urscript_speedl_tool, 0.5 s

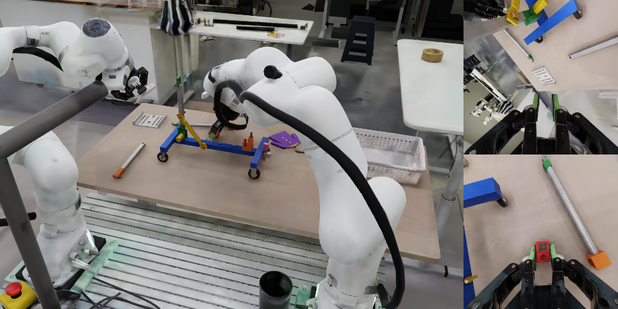R -64 803 1354, -45 87 23, 46 0 89, 23. L -316 601 1265, 11 83 55, -73 44 -52, 21. Camera 829, 0 55 83, 100 0 0

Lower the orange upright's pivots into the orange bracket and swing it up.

speedl(in_tool([-0.002, 0.000, 0.004, 0.00, 0.02, 0.00]), a=5) # right
rq_move(254) # right
speedl(in_tool([0.000, 0.000, 0.000, 0.00, 0.00, 0.00]), a=5) # left
rq_move(192) # left
